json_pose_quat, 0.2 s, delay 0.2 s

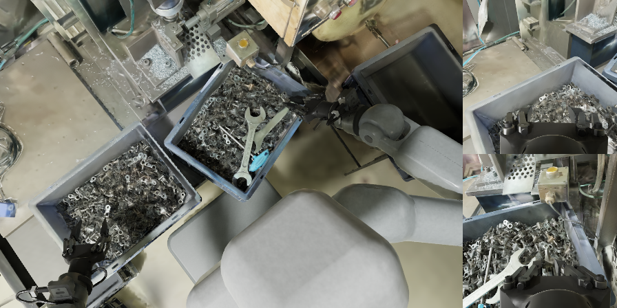R 307 -359 204, 70 22 -68, 14 -98 -17, 22. L 360 259 276, 65 -41 -64, -55 -84 -2, 61. Camera 127 -5 1252, 15 -12 -98, -63 -78 0
{"right": {"position": [0.307, -0.359, 0.204], "rotation": [0.106, -0.915, -0.033, -0.389], "gripper": 0.022}, "left": {"position": [0.360, 0.259, 0.276], "rotation": [0.112, 0.868, -0.263, 0.407], "gripper": 0.061}}

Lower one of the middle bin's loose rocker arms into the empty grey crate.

{"right": {"position": [0.233, -0.455, 0.206], "rotation": [0.040, -0.910, 0.183, -0.369], "gripper": 0.000}, "left": {"position": [0.362, 0.134, 0.248], "rotation": [0.119, 0.863, -0.315, 0.376], "gripper": 0.038}}
